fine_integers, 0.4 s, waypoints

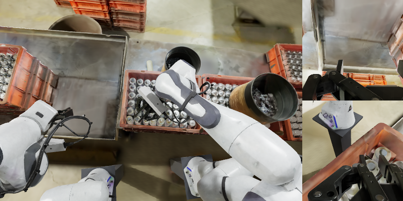R 304 34 257, -46 61 -64, 81 59 -1, 27. L 349 361 360, 48 1 -88, 1 100 2, 88. Camera 169 27 1027, 27 -8 -96, -10 -99 5
30386,3432,25702,-10587,-20609,-4764,2711,34865,36131,35998,144,26387,220,8768

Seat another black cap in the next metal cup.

33148,266,32842,-10607,-20544,-4931,8798,34867,36131,35999,146,26386,221,8840
